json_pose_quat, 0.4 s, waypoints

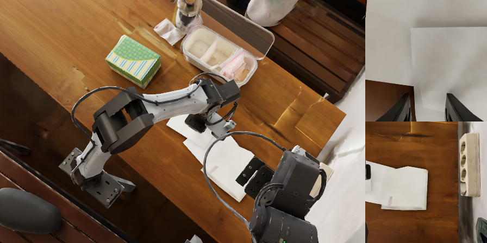R 277 -176 309, 43 0 -90, 1 -100 1, 98. L 355 65 17, -4 -1 -100, -100 -6 4, 33. Camera 125 -40 972, 20 15 -97, 61 -79 0
{"right": {"position": [0.277, -0.176, 0.309], "rotation": [0.002, 0.975, 0.006, 0.220], "gripper": 0.098}, "left": {"position": [0.355, 0.065, 0.017], "rotation": [0.018, 0.729, -0.685, -0.012], "gripper": 0.033}}

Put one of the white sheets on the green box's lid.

{"left": {"position": [0.361, 0.068, 0.014], "rotation": [0.003, 0.729, -0.685, -0.008], "gripper": 0.017}}
